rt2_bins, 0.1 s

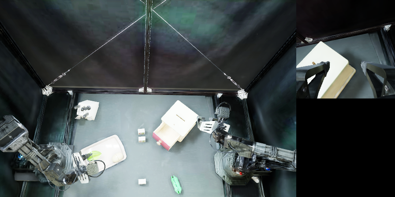R 204 -301 166, 74 21 -63, 0 -95 -31, 63. L 16 266 66, 57 -40 -72, 82 30 49, 33. Camera -224 14 1255, 44 -2 -90, 1 -100 3

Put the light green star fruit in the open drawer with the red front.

0 128 128 128 128 128 128 0 132 115 140 128 138 132 255
